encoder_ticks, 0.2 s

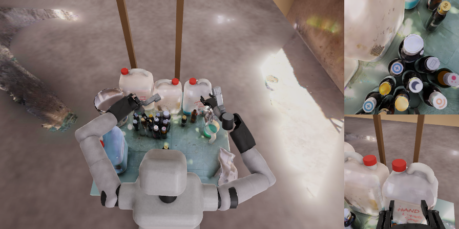R joints 39 56 -32 -104 70 37 -14, 608 -215 336, 88 32 -35, 34 -94 0, 49. L joints -97 33 115 -70 -70 52 -33, 553 161 142, 15 -20 -97, -81 -58 -1, 43. Camera -166 -13 1310, 55 0 -84, 2 -100 1
2493,2681,1689,861,2849,2469,1894,49,944,2420,3353,1251,1251,2635,1672,43

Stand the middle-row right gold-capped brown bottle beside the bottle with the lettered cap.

2493,2681,1689,861,2849,2469,1894,50,949,2418,3353,1259,1257,2633,1665,44
